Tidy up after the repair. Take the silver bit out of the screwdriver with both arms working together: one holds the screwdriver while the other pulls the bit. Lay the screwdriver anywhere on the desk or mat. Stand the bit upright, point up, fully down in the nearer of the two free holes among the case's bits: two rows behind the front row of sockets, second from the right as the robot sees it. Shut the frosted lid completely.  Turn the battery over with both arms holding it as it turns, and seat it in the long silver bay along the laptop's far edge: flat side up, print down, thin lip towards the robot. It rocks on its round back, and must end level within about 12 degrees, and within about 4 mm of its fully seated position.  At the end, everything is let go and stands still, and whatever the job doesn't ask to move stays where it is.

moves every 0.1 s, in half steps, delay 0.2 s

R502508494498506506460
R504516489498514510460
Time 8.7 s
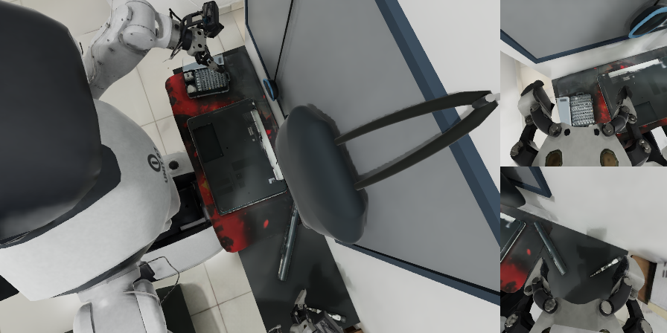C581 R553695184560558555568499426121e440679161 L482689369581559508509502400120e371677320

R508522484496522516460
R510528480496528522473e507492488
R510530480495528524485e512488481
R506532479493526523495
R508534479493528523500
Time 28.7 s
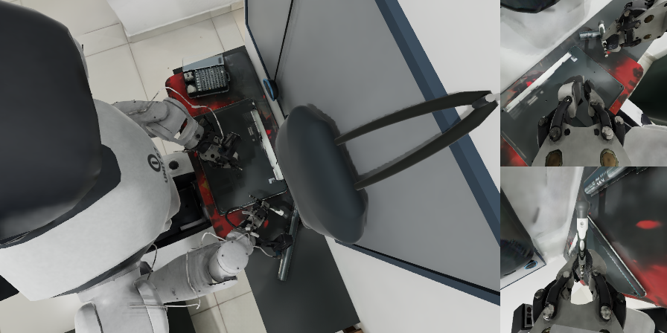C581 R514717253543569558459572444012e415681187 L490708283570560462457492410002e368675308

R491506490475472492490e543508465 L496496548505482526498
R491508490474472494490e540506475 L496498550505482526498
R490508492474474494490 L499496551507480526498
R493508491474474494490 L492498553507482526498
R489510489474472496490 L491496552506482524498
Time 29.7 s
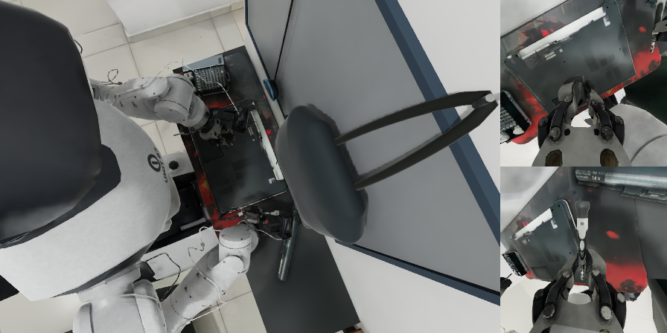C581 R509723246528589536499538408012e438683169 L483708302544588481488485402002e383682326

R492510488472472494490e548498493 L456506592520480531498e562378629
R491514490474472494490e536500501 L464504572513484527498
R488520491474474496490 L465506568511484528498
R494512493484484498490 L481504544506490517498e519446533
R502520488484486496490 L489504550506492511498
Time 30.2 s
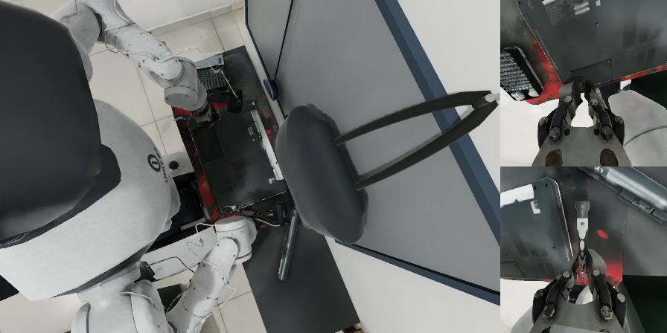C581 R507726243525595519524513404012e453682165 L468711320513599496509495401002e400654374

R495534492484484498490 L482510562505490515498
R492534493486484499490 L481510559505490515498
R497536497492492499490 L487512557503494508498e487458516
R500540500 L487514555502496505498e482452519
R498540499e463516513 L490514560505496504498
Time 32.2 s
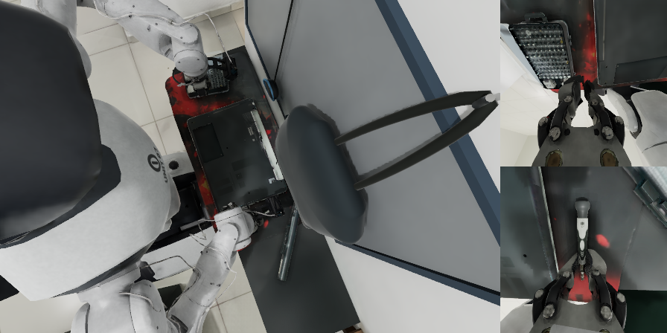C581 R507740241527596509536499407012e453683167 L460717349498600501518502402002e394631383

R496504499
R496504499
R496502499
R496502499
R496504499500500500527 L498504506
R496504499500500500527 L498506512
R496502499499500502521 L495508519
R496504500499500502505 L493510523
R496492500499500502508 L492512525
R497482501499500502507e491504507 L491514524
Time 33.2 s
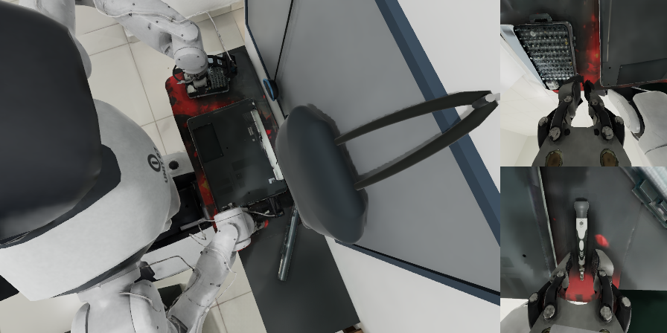C581 R507740241527596509536499407036e453683167 L460718352498600501518502402002e393630383

R499470502502500501505e492504505 L491512522500502500498
R507462505 L492510521
R507464503 L494508515
R510474502 L496506509
R513476499500496494500 L497504507
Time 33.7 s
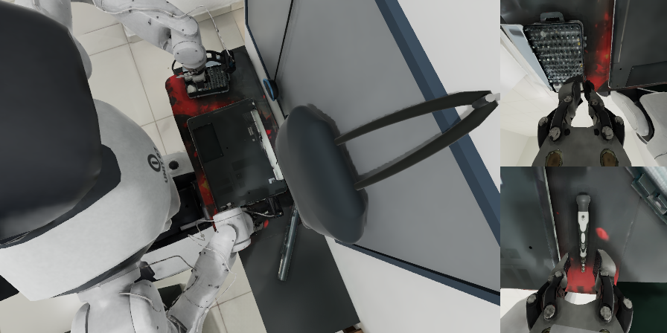C581 R504736241524597509535500406043e454682166 L458721358498600501517502402002e391628383

R507478503 L496504509
R507478503e552476482 L496504509
R507480503e551476485 L497504507
R512480502 L498504506
R509480504 L496504505
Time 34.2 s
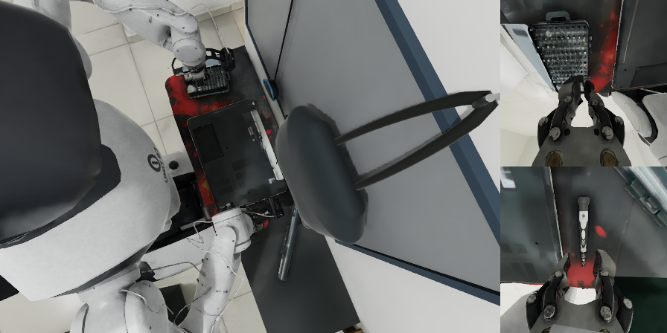C581 R504732241524597509536500407043e466677161 L458722360498600501517502402002e390627383

R507482505e523488496 L496504505
R507488503 L497502503
R507492503
R506494502
R505494504
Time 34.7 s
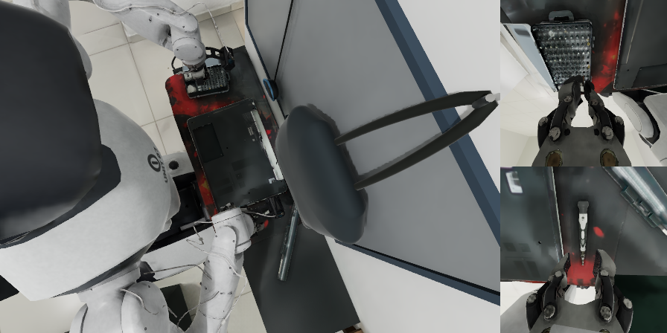C581 R505730241525596509536500407043e471674159 L457722361498600502517502402002e390627383

R505494504
R506494502
R504496501
hold
hold
hold
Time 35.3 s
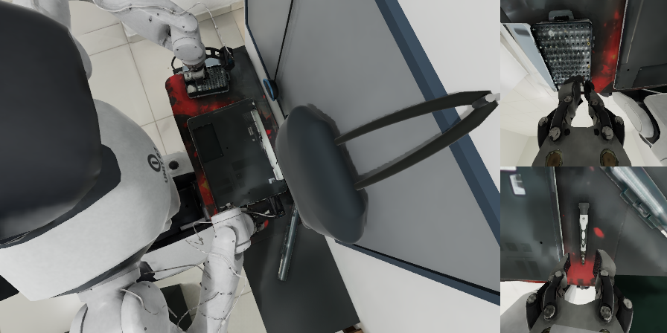C581 R506729241525596510537500407043e471674159 L457722361498600501517502402002e390627383

L503502499
L503502497500498500499
L503504497
L503504499
L502508501
L502510501
L500510500
L501508498
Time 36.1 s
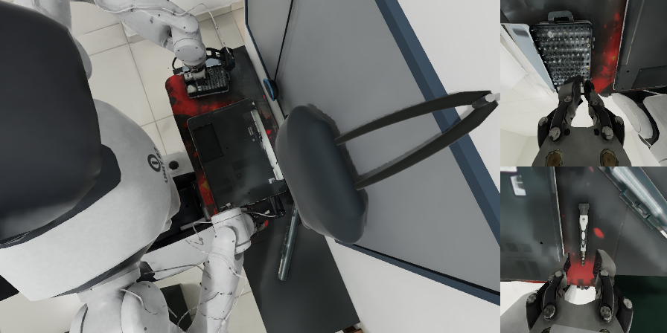C581 R506729241526596510537500407043e471674159 L458723361498600501518502402002e390628383

L501508498
L501508498
L500506500
L502506501
L502506501
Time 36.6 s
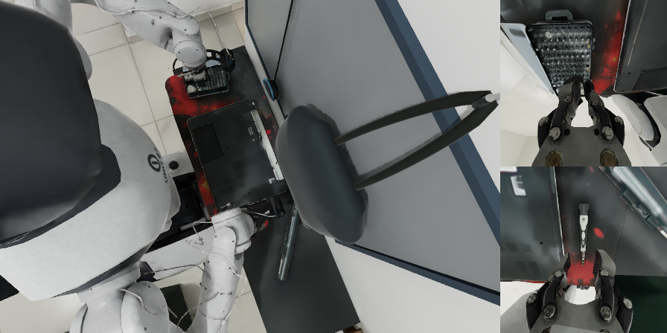C581 R506729241526596510537500407043e471674159 L458725361498600501518502402002e391629383

L501506498
L501508498
L501508498
L500508500
L500500500
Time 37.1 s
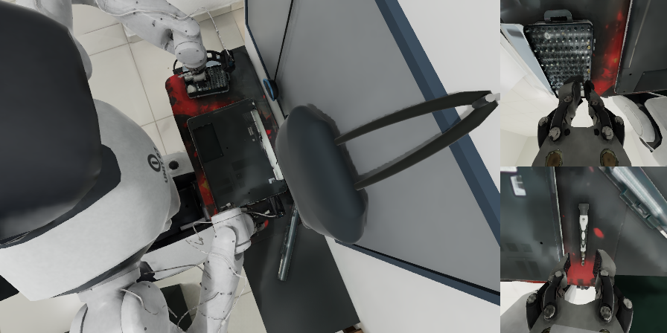C581 R506729241526596510537500407043e471674159 L458726361498600501518502402002e391630383

hold
L500498500
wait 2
L499504497
L499506497
L499504497
L499502497
L497500497
hold
L499500497
hold
L498500499
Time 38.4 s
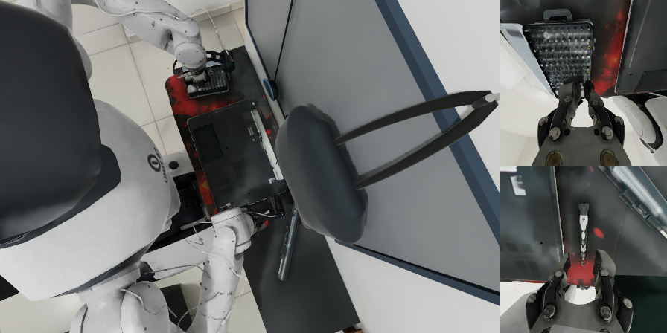C581 R506729241526596510537500407043e471674159 L457727361498600501518502402002e391630383

L500500500
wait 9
L500500500
L498500499
L500500500
hold
L500498500
L502498501
hold
L502502501
L502506501
L502504501
L502504501
L502500501
L502498501
L502496501
L500500500
hold
hold
hold
hold
hold
hold
hold
L500500500
L498498499
hold
hold
L498502499
L498506499
L498504499
L498500499
L498498499
L498498499
L498498499
L498502499
hold
L498504499
L498506499
L498508499
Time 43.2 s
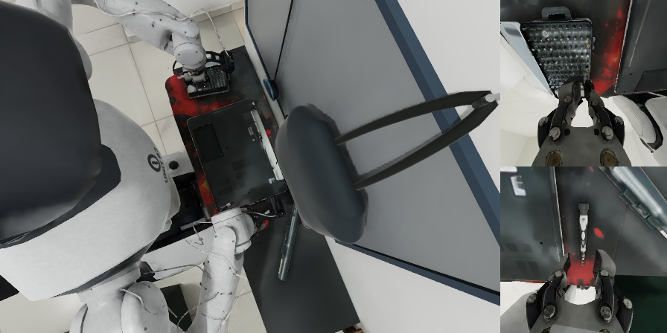C581 R506729241526596510537500407043e471674159 L457727360498600502518502402002e391630383

L500500500
L500500500
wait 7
L500502500
L500504500
L500504500
hold
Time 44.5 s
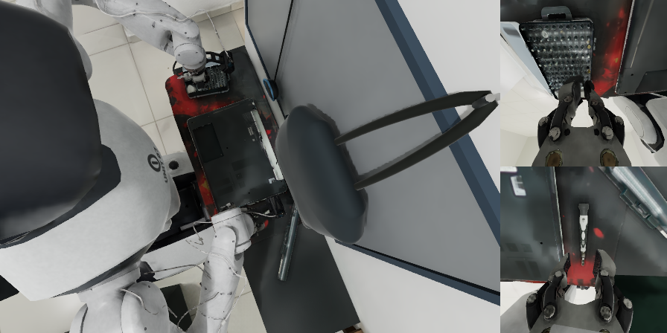C581 R506729241526596510537500407043e471674159 L457728361498600502518502402002e391630383

hold
L500502500500500500514
L500502500500500500512
L500502500500500500509
hold
hold
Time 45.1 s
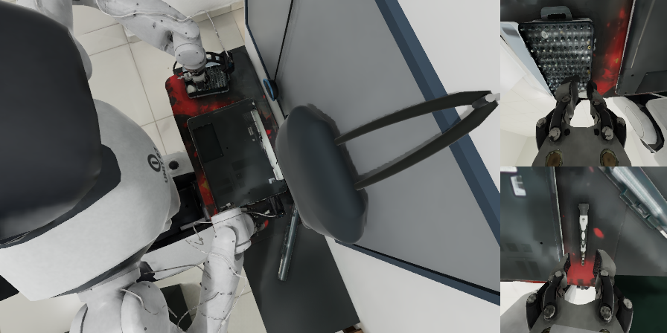C581 R506729241526596510537500407043e471674159 L457728361498600501518502402012e391630383

hold
L500494500
L500488500
L500476500
L502464501
L496458500
L487456499
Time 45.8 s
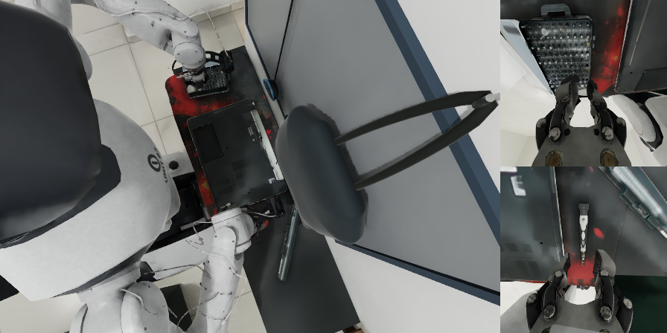C581 R506729241526596510537500407043e471674159 L456726360498600501518502402013e390629383

L491472501
L499488502
hold
hold
R501500496497496501516 L492498510502500490487
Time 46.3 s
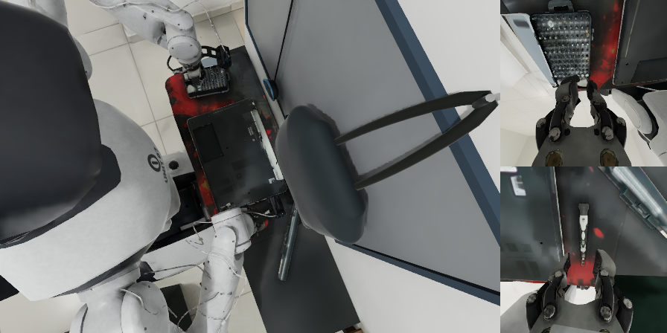C581 R506729241526596510537500407043e472674159 L455720360498600501518502402013e388623383

R502500494496490505516 L485500518503500482487
R504498489493484508510 L464502531506502474495
R508498486490480509500 L455504534506504468500
R510498485489478506500 L444504540506502468500
R510498485491478507500 L443506536505502470500
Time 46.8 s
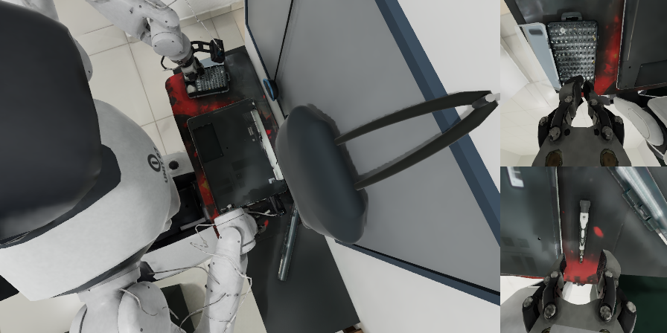C581 R506729240520598509544499410059e476671158 L454719365517599504517501402000e383611382

R506498485490478509500 L444506539505502470500
R506498483490480509500 L445508537504502467500
R508498484490480509500 L443508542506500468500
R506498483490480509500 L443508542506500468500
R506498483489478506500 L447508542506500468500
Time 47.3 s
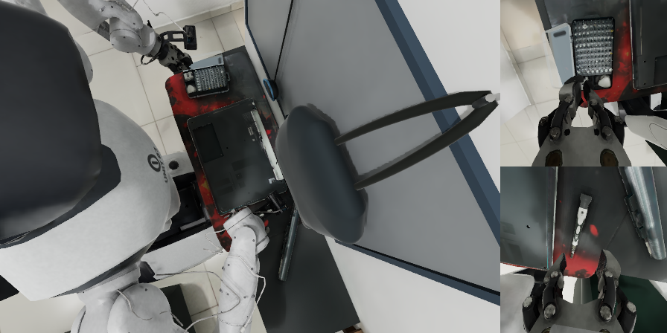C581 R507728236511599504561496421059e486663158 L444719374549587508515500401000e379594377

R505498482489478506500 L447510542506502468500
R505498482490478509500 L449512538504502467500
R505498482490480509500 L449514538504502467500
R506498483490480509500 L449524538505502465500
R506498483490478509500 L450532541505502465500
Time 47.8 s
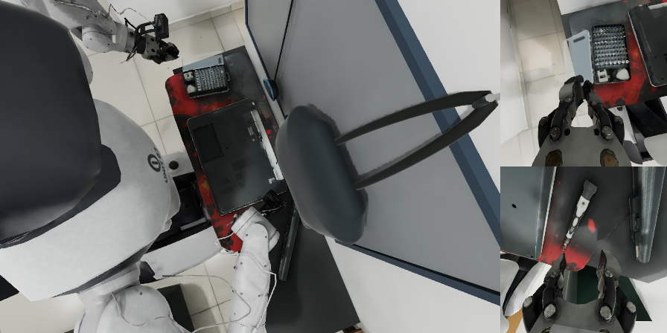C581 R507728233503600497575496434059e494657158 L435719384573568511513501401000e379597378

R510498485491482507500 L460556532505502476500
R510498487492484505500 L472572523503502486500
R506498490493486506500 L483566515502502490500
R507500488493486506500 L489568511
R510500485496484505500 L495574507
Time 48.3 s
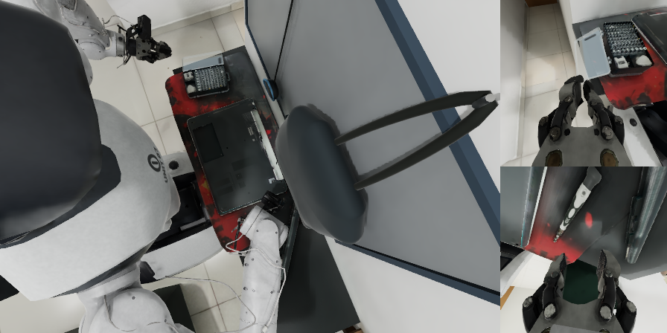C581 R508727229496599489586497449059e500649160 L427730393589545511512501401000e380623380

R510500485496484505500 L497568501
R516502476501486503513e509466488 L507566505e496570473
R524504466504484501513e501458475 L516568508e497572469
R526502465503488499508 L514554508
R530506462510492497500 L531528510
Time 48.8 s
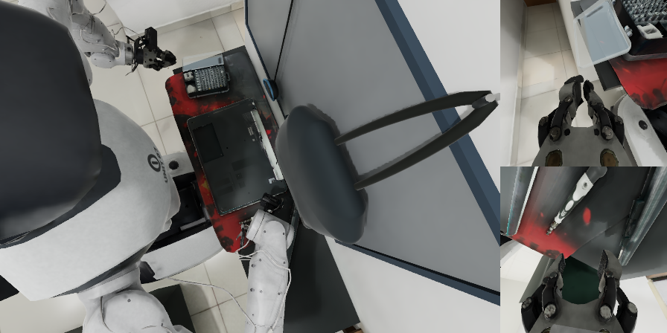C581 R511728225494599487592500462067e502644159 L427747394589544511511502401000e382640377

R537510454519492495500 L553512514
R542510441520494493500 L558480512
R538510442520494493500 L545458505
R539510442522494493500 L522440504
R542512441520494493500 L511432500
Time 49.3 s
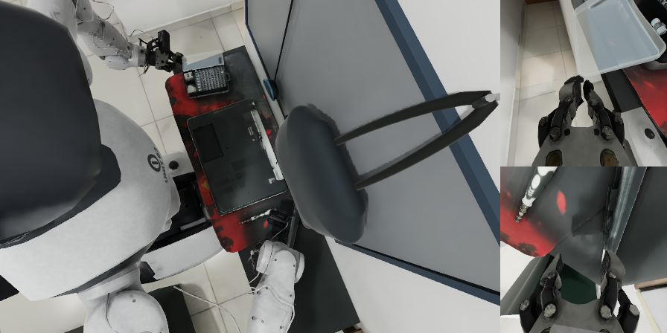C581 R520729215500600501596501471071e495636148 L436750397589545512512502401000e383644375

R543512439520494493500 L503432497
R540512440519492495500 L505432493
R523510457510498497500 L507434488
R507506481 L507436481
R497502501 L508442473
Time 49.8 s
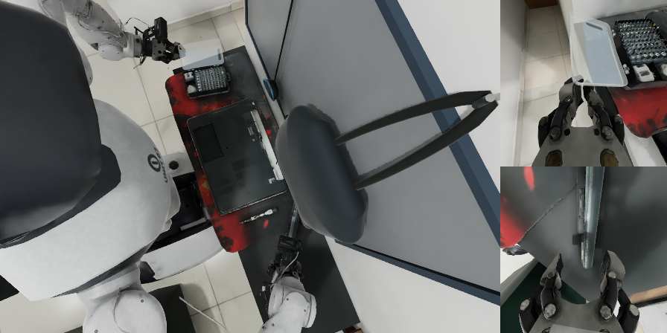C581 R531731202505598520598499478071e484629139 L438734396589544512512502401000e381628380

L509446467
L509454461
L510462457
L510472452
L506478451
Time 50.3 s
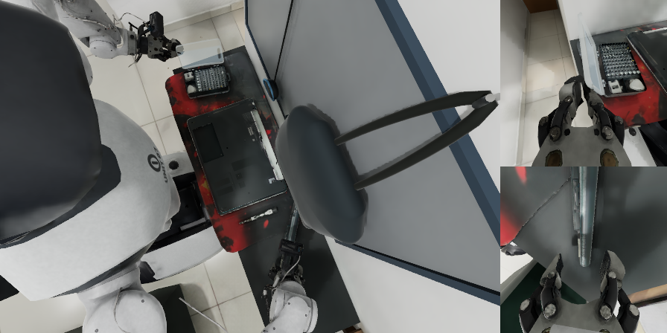C581 R531732201505598520597499478071e484629138 L440721389589544512512502401000e380614381

L505486448
L507492449
L506490451
L506486457
L503488465
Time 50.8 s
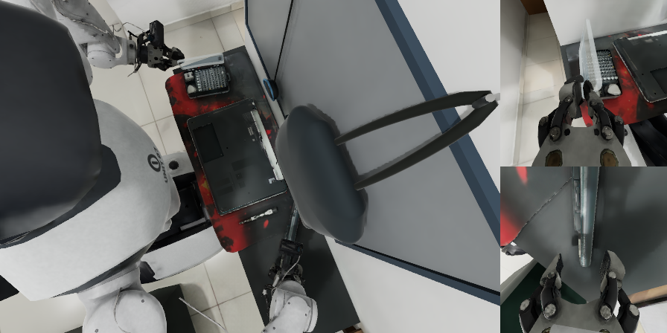C581 R531732201505598520597500478071e484629138 L443716378589543512512502401000e380610381

L502488473
L502490479
L500490483
L499492485
L499494487
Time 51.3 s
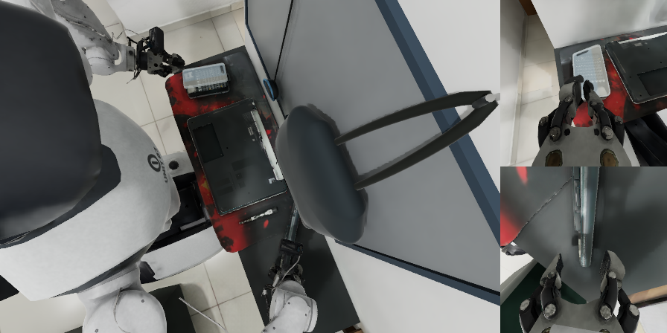C581 R531732201505598520597500478071e484629138 L444713371589544512512502401000e380608381

L500494489
L500494489
L500494489
L499496491
L497500497
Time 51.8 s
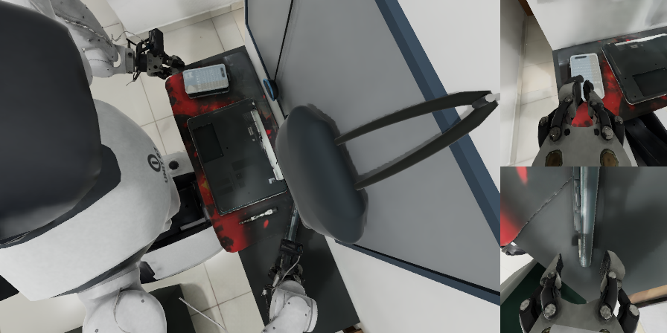C581 R531732201505598520597500478071e484629138 L445711368589543512512502401000e380607381

hold
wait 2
R502508505
R504518512496502500500
R508528524493502502500
R509532533493502502500
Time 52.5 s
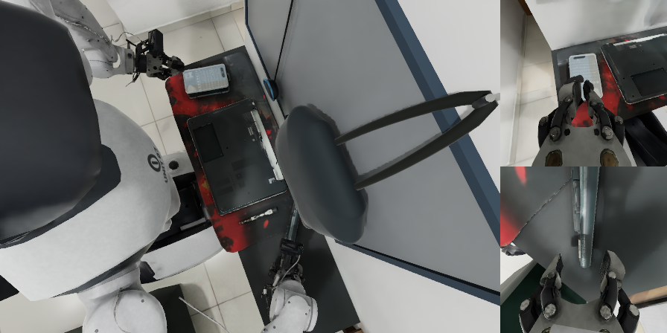C581 R531733202505598520597500477071e485630139 L445711367589544511512502401000e380607381

R511526539497502501494
R510520540499500502494
R511514543
R511508543
R508504529
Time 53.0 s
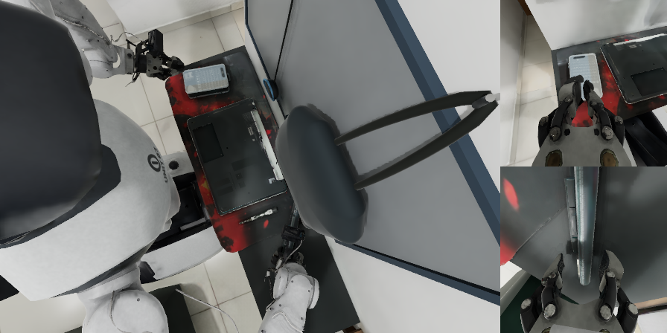C581 R533739210504599516597500476067e492636145 L444711367589544511512502401000e380607381

R509502521
R510500519501500498500
R508500523
R508500518
R506498511503500499500
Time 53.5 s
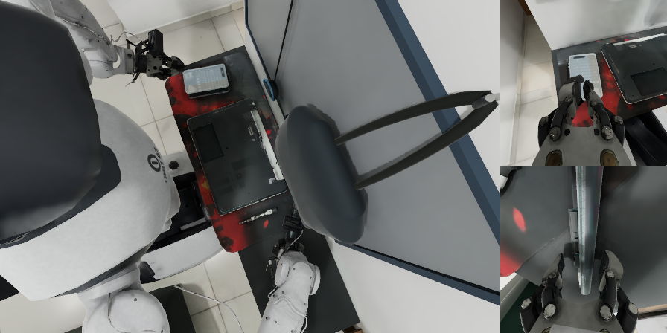C581 R535741217504599516597500476066e496639150 L444711367589544511512502401000e380607381

R506498511
R508498512505502498500
R507498516
R508500514505500498500
R503500510503500499460
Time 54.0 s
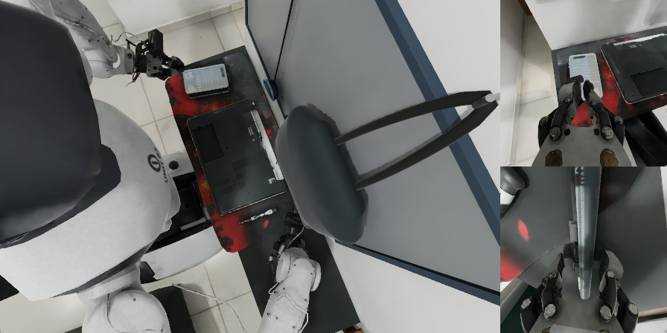C581 R536741220505598519597500476066e497640151 L444711367589544511512502401000e380607381

R501500503500500500460
R503500499500500500460
R503500497500500500465
R503500497498500499467
R503500497498500499467
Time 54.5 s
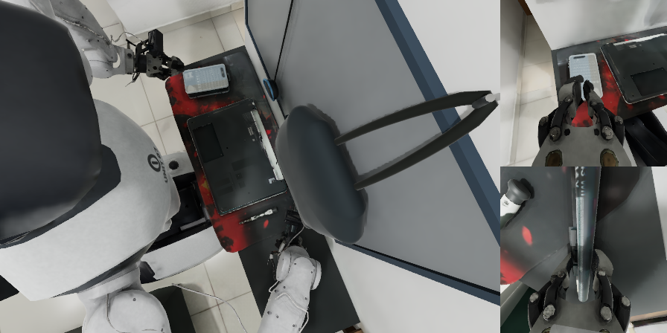C581 R536741222505598521597500476034e497641151 L444711367589544511512502401000e380607381

R503500497498500499467
R503500497
R501500496
R501500496
R501500496
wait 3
R495496496 L503498493496502500540
R488490493 L505496487493502502540
R475488492 L511492478490504505540
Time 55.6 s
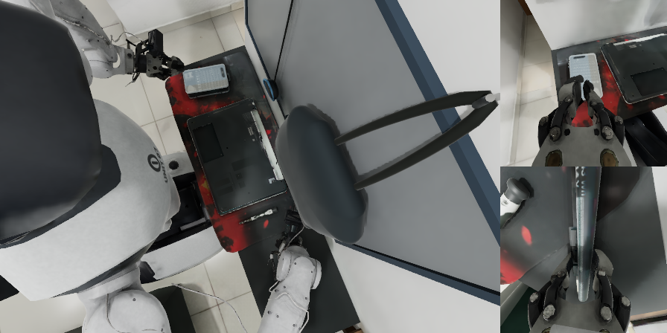C581 R536741222505598520597500476034e497640151 L444711367589544511512501401004e380606381

R470488495 L513488471485506505533
R466492493 L516486470483506504521
R466496493 L516486470485504505510
R466486493 L518486470486504503500
R466474493 L518486470486506503500
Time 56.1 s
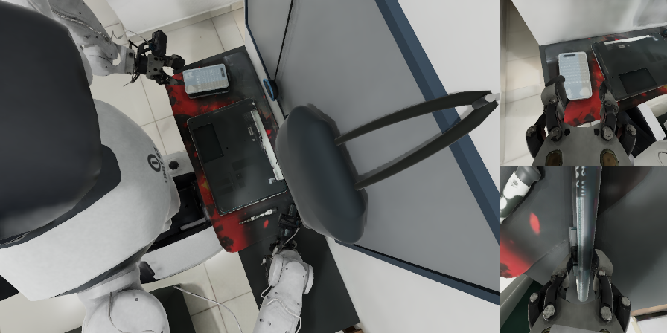C581 R530739219505598519597499476034e494638147 L446710361587550502508491401060e380602380

R470472501504514500490 L515488472485506505500
R474474507505528498490 L516486470485504505500
R477474515505534498490 L516486470485504505500
R483474517504534500490 L516486470484506502500
R481474521506534500490 L517486472484506502500
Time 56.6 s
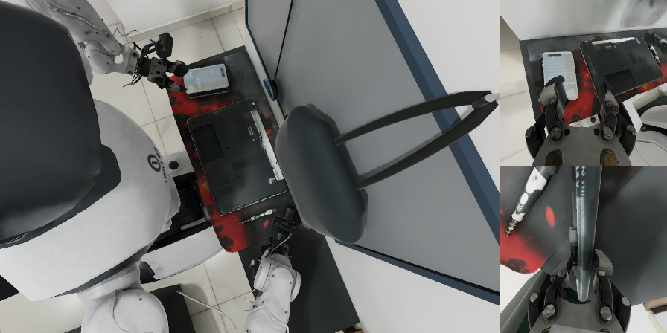C581 R523734217509598519593499462034e489635143 L448707353584554492504478402061e380598379

R478474519506536502490 L517488472485504505500
R474476522507536503490 L518486470485504505500
R477476527509534504490 L516484470485506505500
R477476532510534506490 L516486470486506503500
R480476535510534508490 L518486470486506503500
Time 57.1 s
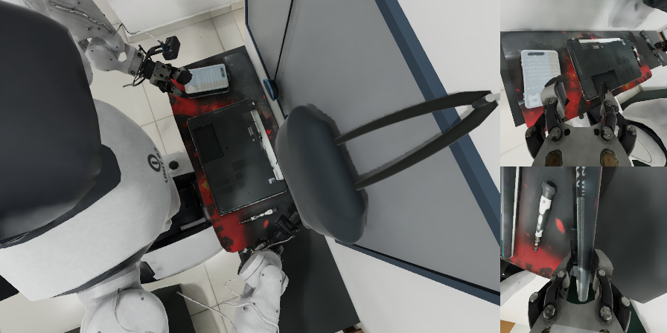C581 R518729220514597518574502433033e488634142 L451705346580556480501465406061e380596378

R485476539512532509490 L516486470483504504500
R486476542514532508490e499518504 L516486470483504504500
R487476540512532507490e499520504 L516486470485506505500
R482478542511532511490 L516486470486506503500
R483478545511532511490 L516484470486506503500
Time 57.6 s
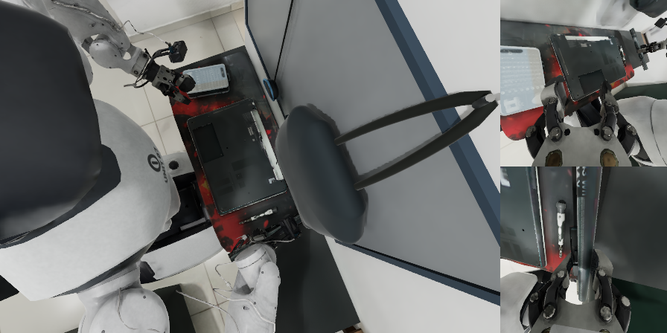C581 R514724227513597522549513414033e488636142 L454703338576557469499453412061e380594378

R487476544512534507490 L516486470485506505500
R483478543512534509490 L519486469483506504500
R481480544512532509490 L517486468483506504500
R490478543506534507490 L517486468484504502500
R494474543507536505490e553466535 L517484468486504503500
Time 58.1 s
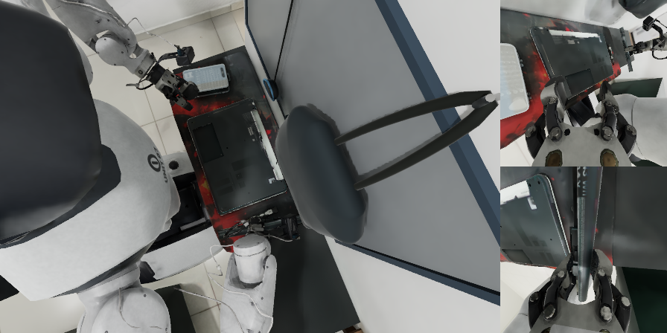C581 R508720236510596527518525405033e490639145 L456700331571556458498441419061e380595378

R491474546506538507490e536494533 L516486465483506504500
R484478547505536508490 L517484466483506504500
R478482552507534509490 L517486468483506504500
R476484551507534509490 L516486470486506503500
R476484551507534509490e533510543 L518486470486506503500
